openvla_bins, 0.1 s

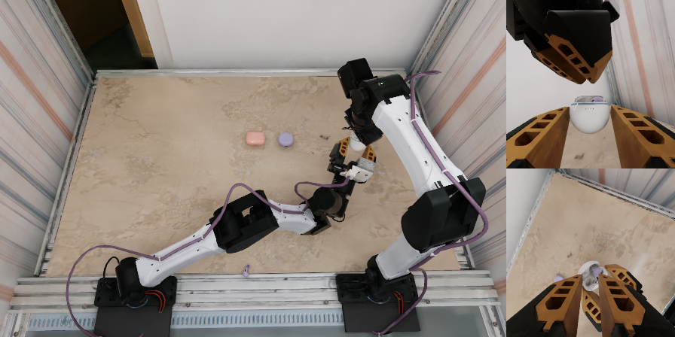R 282 -96 886, 30 15 94, 48 83 -29, 19. L 271 -61 924, 36 -93 9, 93 36 5, 49. Camera 950, 1 -50 -87

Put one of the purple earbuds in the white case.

128 126 125 128 128 128 52 128 128 128 128 128 128 17
